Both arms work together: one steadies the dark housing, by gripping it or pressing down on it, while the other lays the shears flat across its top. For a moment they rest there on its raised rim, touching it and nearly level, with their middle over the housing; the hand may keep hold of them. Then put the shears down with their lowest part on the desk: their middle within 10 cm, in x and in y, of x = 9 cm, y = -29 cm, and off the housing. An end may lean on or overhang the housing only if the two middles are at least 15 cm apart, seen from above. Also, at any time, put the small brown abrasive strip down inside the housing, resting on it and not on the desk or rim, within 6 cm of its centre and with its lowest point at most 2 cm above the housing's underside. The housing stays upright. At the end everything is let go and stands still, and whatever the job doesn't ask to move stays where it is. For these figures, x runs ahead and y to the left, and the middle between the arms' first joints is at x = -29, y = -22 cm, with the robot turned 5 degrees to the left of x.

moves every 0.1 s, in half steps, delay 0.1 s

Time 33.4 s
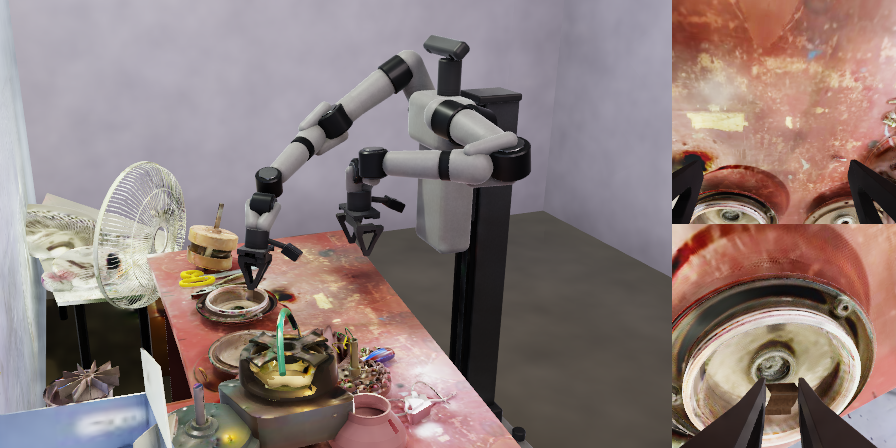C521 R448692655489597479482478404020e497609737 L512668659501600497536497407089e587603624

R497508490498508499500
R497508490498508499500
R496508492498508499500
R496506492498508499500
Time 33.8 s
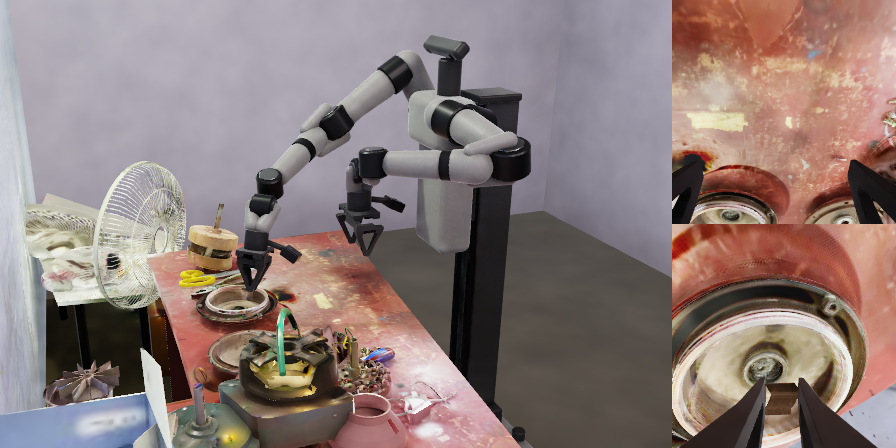C521 R448692653488597479478477405020e498609734 L512668659501600497536497407089e587603624

R497506490498508499500
R497508490498508499500
R500508494499508497500
R499508497501506498500
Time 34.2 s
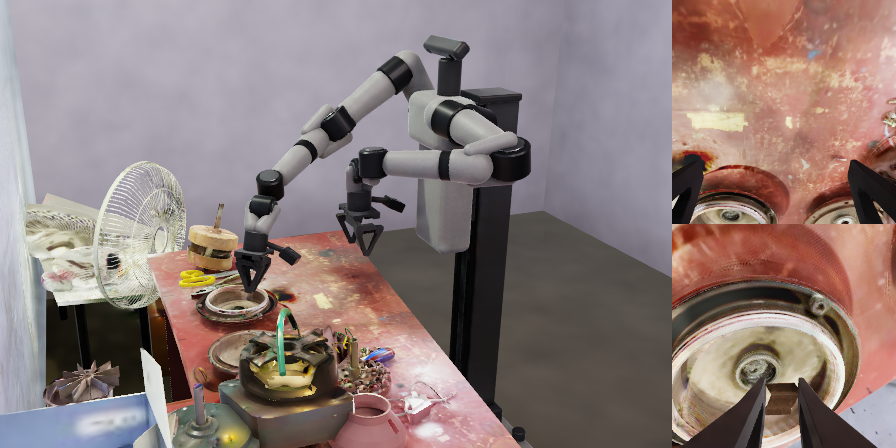C521 R448692651488597478475476406020e499610732 L512668659501600497536497407089e587603624

R497508501
R501508503e498508506
R502508505e497508509
R502506501
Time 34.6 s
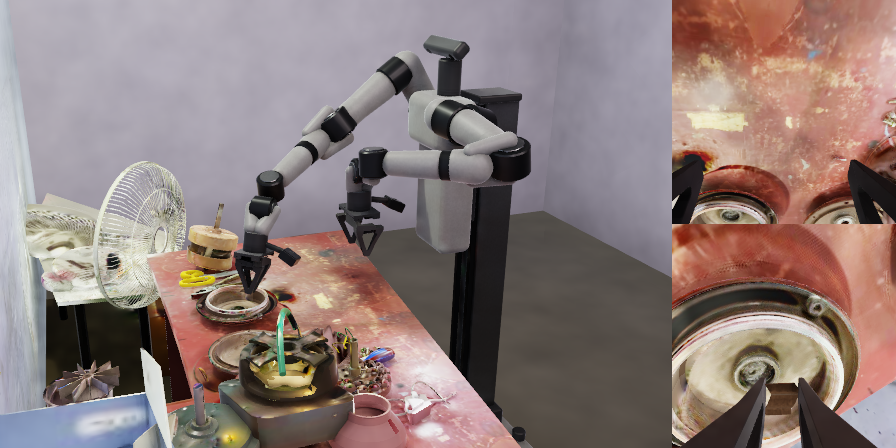C521 R448692650488597479474476406020e499610731 L512668659501600497536497407089e587603624

R493506506
R496504505
hold
hold
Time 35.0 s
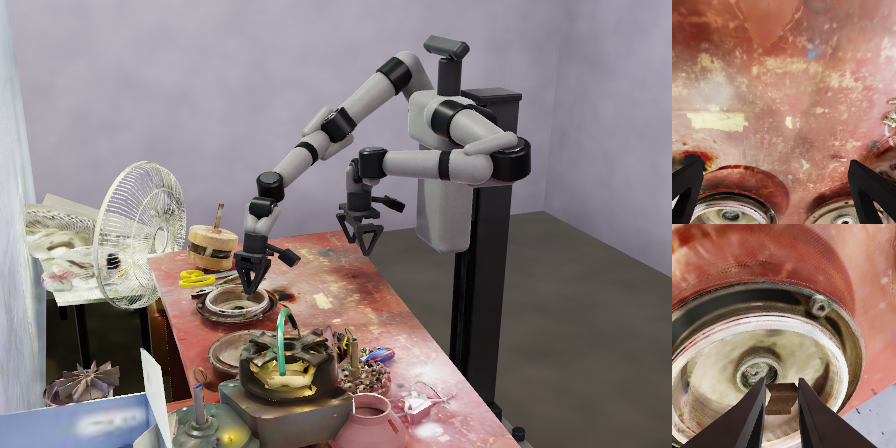C521 R447693651488597479473477407020e499611732 L512668659501600497536497407089e587603624

hold
hold
hold
hold
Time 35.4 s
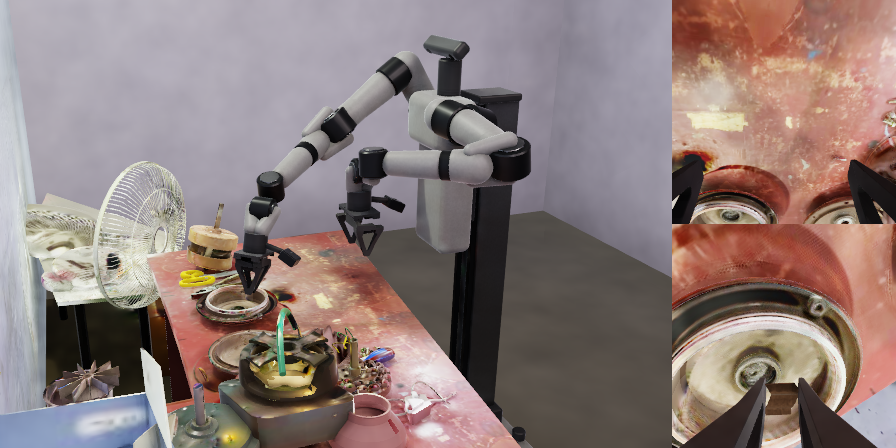C521 R448693651488597479473477407020e499611732 L512668659501600497536497407089e587603624

R500510500
R500518500
R500524500
R507520494
R510512491
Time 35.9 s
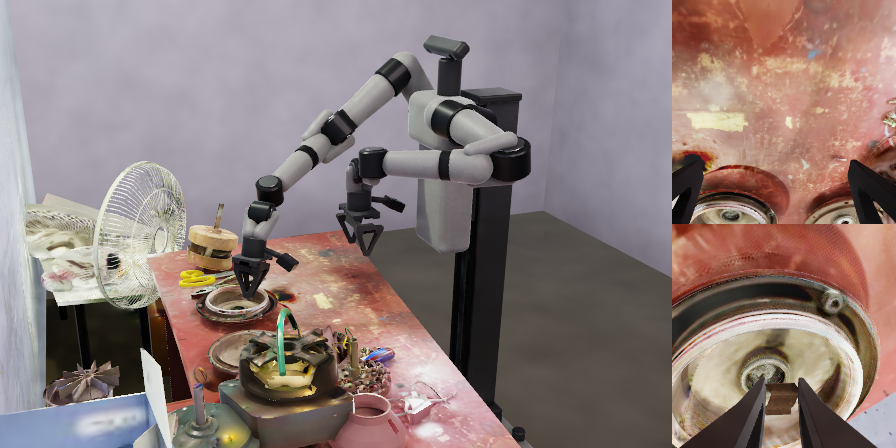C521 R446696652487597481472478407020e499612731 L512668659501600497536497407089e587603624

R507512494
R501512496
R503516497
R506514496
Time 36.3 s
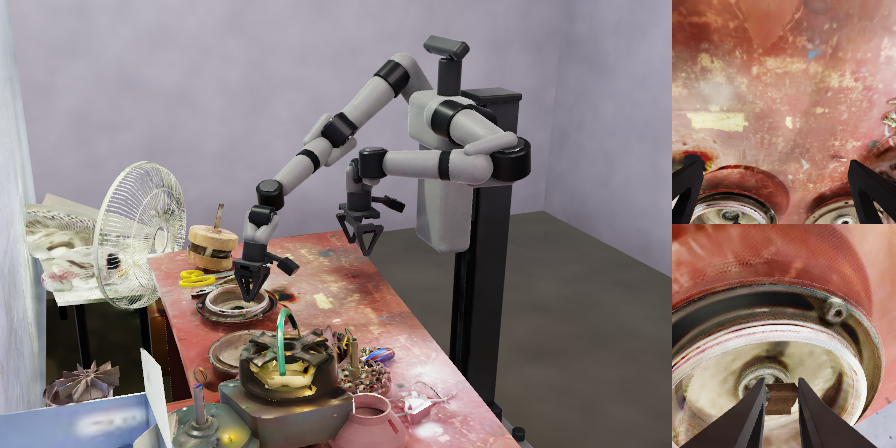C521 R447699652487597480472477407020e500614730 L512668659501600497536497407089e587603624

R508514496
R508512496
R508512496
R507506494
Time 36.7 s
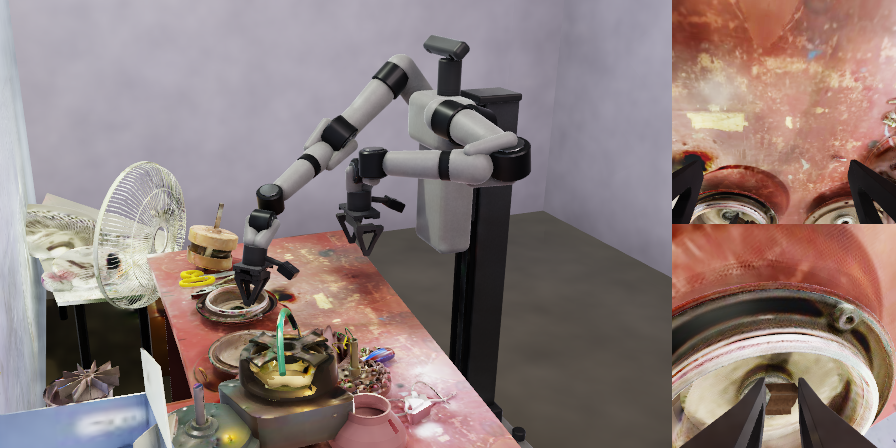C521 R447701652487597480472477407020e500616730 L512668659501600497536497407089e587603624

R506506496
R507506494
R507506492
R508506490
